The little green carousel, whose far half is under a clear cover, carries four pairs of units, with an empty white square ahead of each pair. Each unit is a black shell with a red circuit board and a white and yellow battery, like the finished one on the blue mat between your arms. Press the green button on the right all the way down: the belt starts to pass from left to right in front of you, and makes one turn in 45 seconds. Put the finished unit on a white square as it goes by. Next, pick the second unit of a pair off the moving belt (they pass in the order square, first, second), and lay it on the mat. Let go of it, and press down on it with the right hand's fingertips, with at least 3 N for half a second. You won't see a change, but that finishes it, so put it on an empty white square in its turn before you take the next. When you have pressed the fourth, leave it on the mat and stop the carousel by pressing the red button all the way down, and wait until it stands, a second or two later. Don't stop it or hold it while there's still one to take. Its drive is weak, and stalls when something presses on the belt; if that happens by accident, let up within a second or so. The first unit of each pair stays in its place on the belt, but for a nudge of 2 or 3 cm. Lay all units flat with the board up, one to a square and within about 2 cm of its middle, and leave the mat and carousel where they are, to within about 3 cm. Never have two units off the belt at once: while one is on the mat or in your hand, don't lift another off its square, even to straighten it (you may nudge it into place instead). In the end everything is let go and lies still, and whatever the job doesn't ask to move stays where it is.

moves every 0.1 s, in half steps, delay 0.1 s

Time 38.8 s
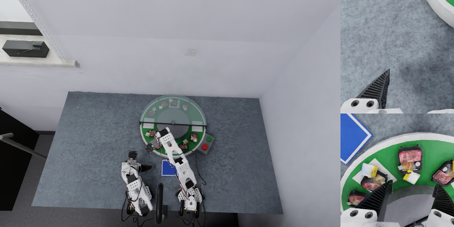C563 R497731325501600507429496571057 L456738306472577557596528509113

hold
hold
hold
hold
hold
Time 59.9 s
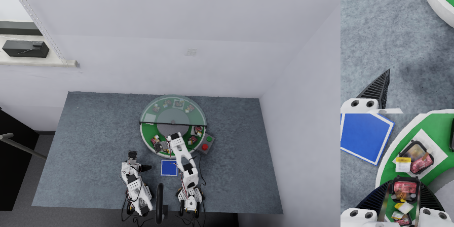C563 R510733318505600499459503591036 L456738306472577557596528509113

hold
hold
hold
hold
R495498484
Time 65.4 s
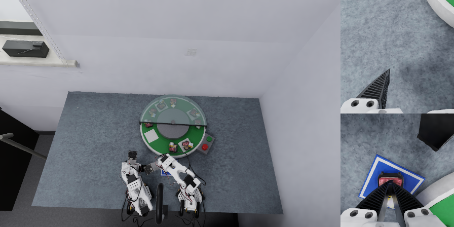C563 R498743299502600504457497590000 L456738306472577557596528509113

R510510496
R510510496
R504498502496502496514
R496486510496502496507
R504486498498502498525
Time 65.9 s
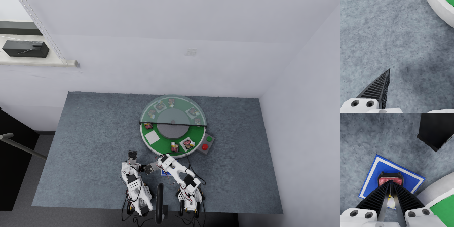C563 R498743299504600502457500590008 L456738306472577557596528509113

R515490479500504500520
R521494469500506500537
R524500465500506498527
R517506473500502500528
R511510485500502500515
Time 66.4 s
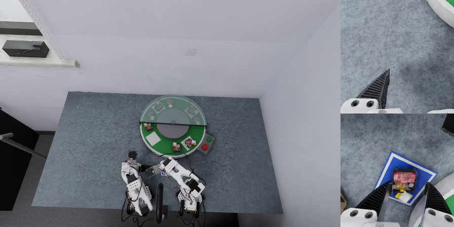C563 R502742293504600502460499592053 L456738306472577557596528509113

R506520492498500498508
R504526494
R500522502500500498492
R498516510498500498492
R495506518498500498483
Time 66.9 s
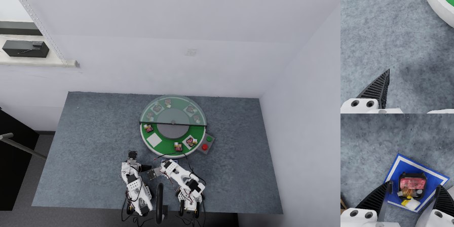C563 R503746293504600502460500592055 L456738306472577557596528509113

R495504520498500498487
R499506514498502498474
R502506506498502498480
R504504502498502498487
R506504500498502498489
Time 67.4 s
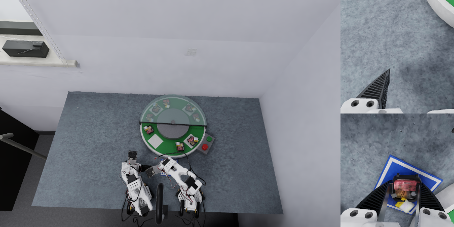C563 R501746295504600502460500592036 L456738306472577557596528509113

R506506500498502498489
R506506500498502498489
R500494506
R496486508
R498472504
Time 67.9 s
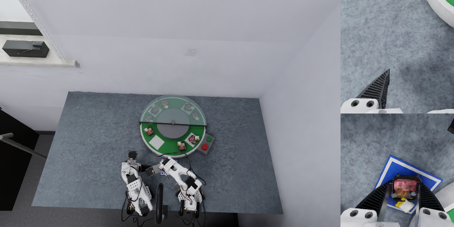C563 R501746296505600501461501592036 L456738306472577557596528509113

R496456502
R496442504
R494434504504498504490
R494458504504498504490
R496484504504500506490
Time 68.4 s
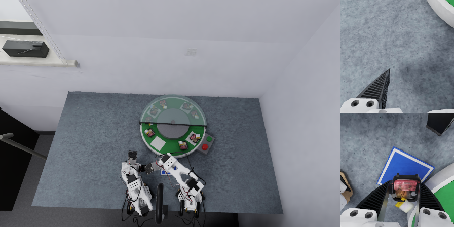C563 R501735296506600500461503592036 L456738306472577557596528509113

R498494500
R498494500
R500494500
R500494500
hold
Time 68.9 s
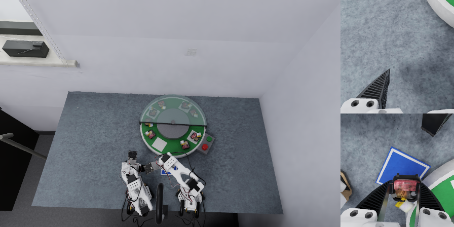C563 R500734297505600501461501592036 L456738306472577557596528509113

hold
hold
hold
hold
hold
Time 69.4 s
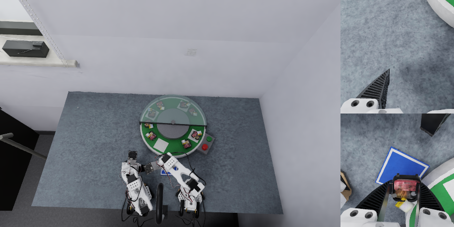C563 R500734297505600501461501592036 L456738306472577557596528509113

R496494508500502500490
R495486514500504500490
R489488531502510502490
R488498539500512500490
R488502547498514498490
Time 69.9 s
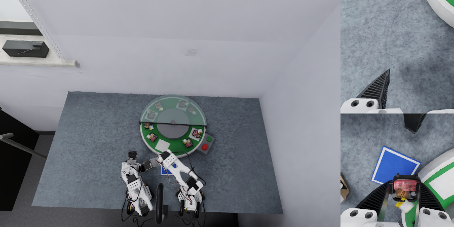C563 R498732302503600502466499594036 L456738306472577557596528509113

R488504551498514498490
R488504553498514500490
R490504552498512500490
R494504546498508500490
R498506538
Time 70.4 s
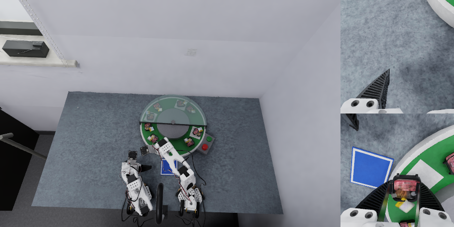C563 R495732315504600501477500597036 L456738306472577557596528509113

R501510528
R503512518
R506518506498494498490
R508526502500492500490
R508526498500492500490
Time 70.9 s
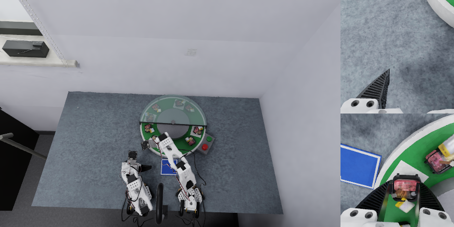C563 R496735319504600500474501597036 L456738306472577557596528509113

R512526495498492498490
R510516498500492500490
R510510496500492500490
R510504496502492500516
R510502494500492500516
